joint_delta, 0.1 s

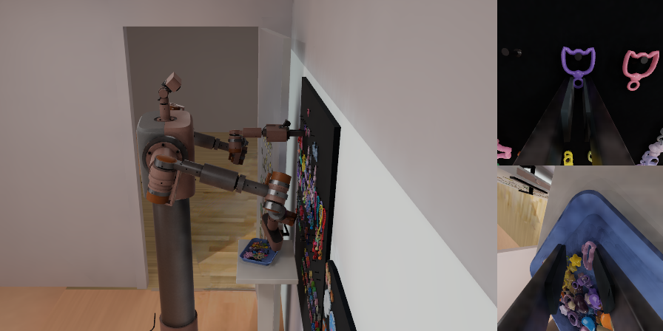R joints -16 76 -25 -79 95 25 46, 428 -44 1184, 7 57 -82, 25 -80 -54, 24. L joints 16 96 -14 -101 14 94 -72, 572 28 1668, 99 -14 -1, -14 -99 1, 8. Camera 102 -1767 2194, 12 93 -34, 99 -13 0

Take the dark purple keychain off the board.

R500500500500500500500499 L500500500500500500500492
